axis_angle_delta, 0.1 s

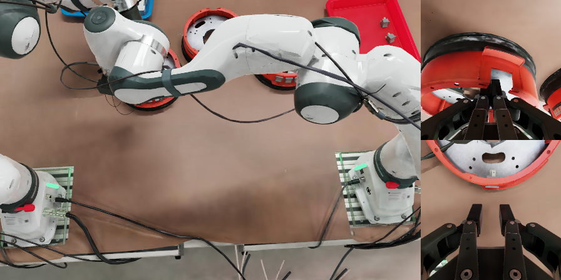R 249 214 120, 1 2 -100, -25 -97 -2, 25. L 435 181 48, -44 -23 -87, 49 -87 -2, 0. Camera -249 8 1085, 34 -2 -94, -7 -100 0

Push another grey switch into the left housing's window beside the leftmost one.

right position: -1.8 -2.8 3.3; rotation: -0.65 0.24 -0.72 1.9; gripper: 3.8
left position: -0.7 0.4 -2.9; rotation: -0.50 -0.80 0.32 0.8; gripper: 0.0
